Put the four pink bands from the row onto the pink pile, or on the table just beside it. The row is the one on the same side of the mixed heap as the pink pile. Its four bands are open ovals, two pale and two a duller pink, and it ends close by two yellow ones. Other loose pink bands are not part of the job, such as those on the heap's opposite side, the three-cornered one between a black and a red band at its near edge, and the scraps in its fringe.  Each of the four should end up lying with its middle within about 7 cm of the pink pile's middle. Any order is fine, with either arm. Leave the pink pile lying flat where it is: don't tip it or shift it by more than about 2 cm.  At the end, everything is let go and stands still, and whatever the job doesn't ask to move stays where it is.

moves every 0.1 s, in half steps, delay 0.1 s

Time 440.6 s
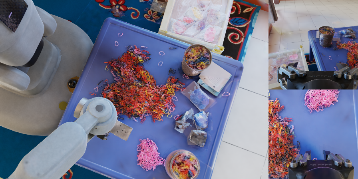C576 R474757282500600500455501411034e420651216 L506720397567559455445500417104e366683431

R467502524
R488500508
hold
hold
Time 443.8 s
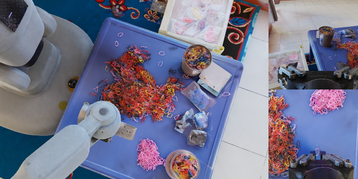C576 R488757271499600501474501403012e425645217 L506720397567559455445500417104e366683431

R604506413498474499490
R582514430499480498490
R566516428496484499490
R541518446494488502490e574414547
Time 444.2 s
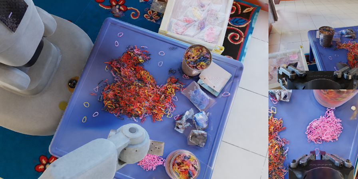C576 R504760261499600503489503401012e436634222 L506720397567559455445500417104e366683431

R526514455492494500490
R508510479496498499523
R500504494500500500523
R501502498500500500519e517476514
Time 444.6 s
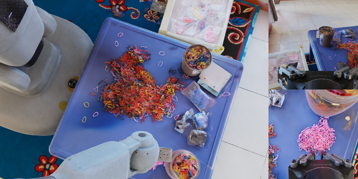C576 R506761257499600501491501400028e443627227 L506720397567559455445500417104e366683431

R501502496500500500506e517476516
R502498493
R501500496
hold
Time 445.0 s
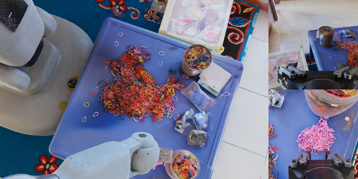C576 R506761256500600501491501400034e444624228 L506720397567559455445500417104e366683431

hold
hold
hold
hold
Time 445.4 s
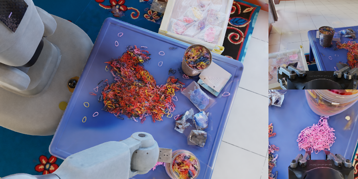C576 R506761257499600501491501400034e444624228 L506720397567559455445500417104e366683431

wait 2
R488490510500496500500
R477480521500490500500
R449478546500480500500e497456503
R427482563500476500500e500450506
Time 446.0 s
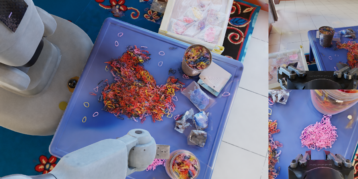C576 R500758262500600500500500400034e443620228 L506720397567559455445500417104e366683431

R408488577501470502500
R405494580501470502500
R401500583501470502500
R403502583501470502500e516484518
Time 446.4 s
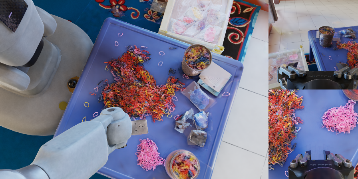C576 R485757276501600500518500402034e444614229 L506720397567559455445500417104e366683431

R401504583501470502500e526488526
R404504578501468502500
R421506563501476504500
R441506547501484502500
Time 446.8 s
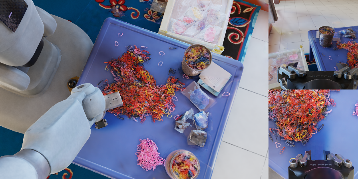C576 R467757292500600500537500407034e447614233 L506720397567559455445500417104e366683431

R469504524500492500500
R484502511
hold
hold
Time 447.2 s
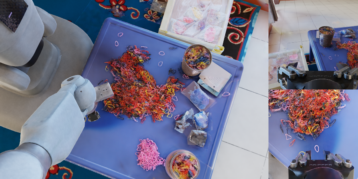C576 R464758294500600500540500408034e449615234 L506720397567559455445500417104e366683431

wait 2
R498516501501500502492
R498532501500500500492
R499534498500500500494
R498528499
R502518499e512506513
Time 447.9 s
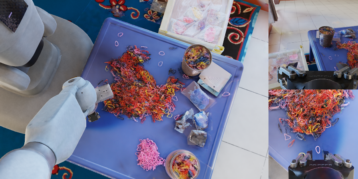C576 R464764294500600500540501408027e451619235 L506720397567559455445500417104e366683431

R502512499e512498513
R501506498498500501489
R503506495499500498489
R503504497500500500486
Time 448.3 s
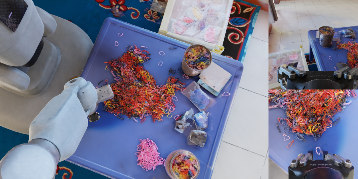C576 R464765294500600500540500408018e452619237 L506720397567559455445500417104e366683431

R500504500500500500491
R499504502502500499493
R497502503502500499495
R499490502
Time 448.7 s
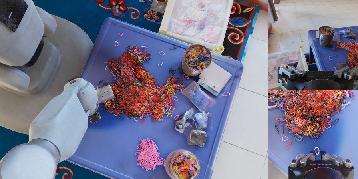C576 R464765293500600500540500408012e452618237 L506720397567559455445500417104e366683431

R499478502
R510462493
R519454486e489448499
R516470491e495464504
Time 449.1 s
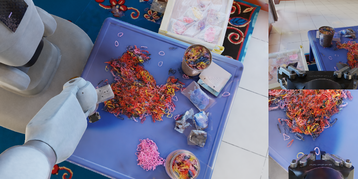C576 R466759293500600501540501408012e451615236 L506720397567559455445500417104e366683431

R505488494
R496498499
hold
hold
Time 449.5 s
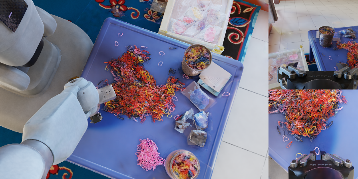C576 R467758292500600500540500408012e450611236 L506720397567559455445500417104e366683431

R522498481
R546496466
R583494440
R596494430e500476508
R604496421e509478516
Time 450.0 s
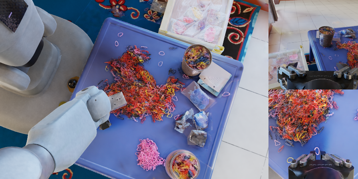C576 R478757284499600502541502409012e449609236 L506720397567559455445500417104e366683431

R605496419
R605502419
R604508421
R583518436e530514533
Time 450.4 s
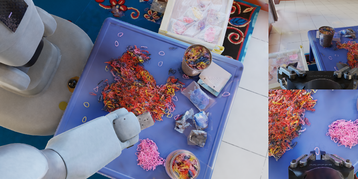C576 R498757269499600501541501409012e452608239 L506720397567559455445500417104e366683431

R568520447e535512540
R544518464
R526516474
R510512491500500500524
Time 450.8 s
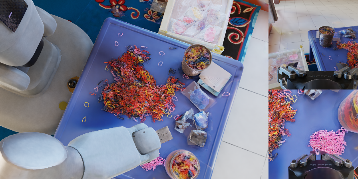C576 R507761262500600500540501408014e456610245 L506720397567559455445500417104e366683431

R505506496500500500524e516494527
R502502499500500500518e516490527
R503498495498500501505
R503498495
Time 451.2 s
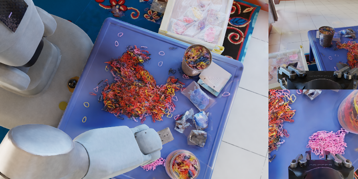C576 R508761262499600501540501408034e458610247 L506720397567559455445500417104e366683431

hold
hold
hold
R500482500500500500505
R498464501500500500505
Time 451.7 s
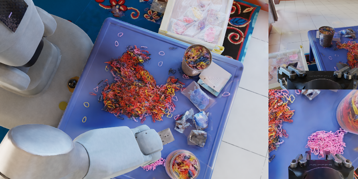C576 R508759261500600500540500408036e457607246 L506720397567559455445500417104e366683431

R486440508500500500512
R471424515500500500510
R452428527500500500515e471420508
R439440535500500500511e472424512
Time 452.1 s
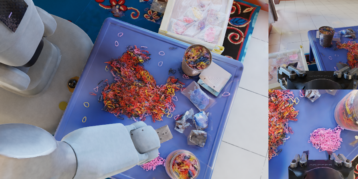C576 R502745265500600500539500408051e452597246 L506720397567559455445500417104e366683431

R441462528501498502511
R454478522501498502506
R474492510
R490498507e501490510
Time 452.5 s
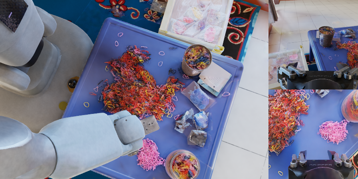C576 R495741268500600500540500408059e450590247 L506720397567559455445500417104e366683431

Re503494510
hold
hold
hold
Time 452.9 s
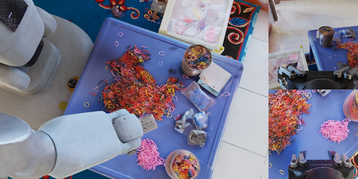C576 R495742268500600500540500408059e450589248 L506720397567559455445500417104e366683431

hold
hold
hold
hold
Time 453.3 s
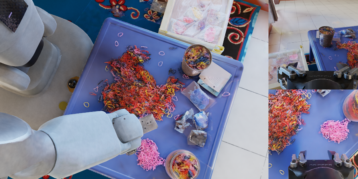C576 R495741268500600500540500408059e450589248 L506720397567559455445500417104e366683431

hold
hold
hold
hold
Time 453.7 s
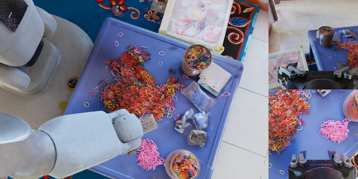C576 R495741268500600500540500408059e450589248 L506720397567559455445500417104e366683431

hold
hold
hold
hold
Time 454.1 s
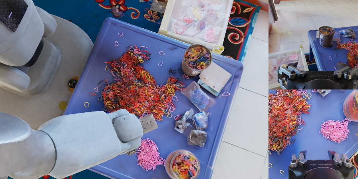C576 R495741268500600500540500408059e450589248 L506720397567559455445500417104e366683431

done
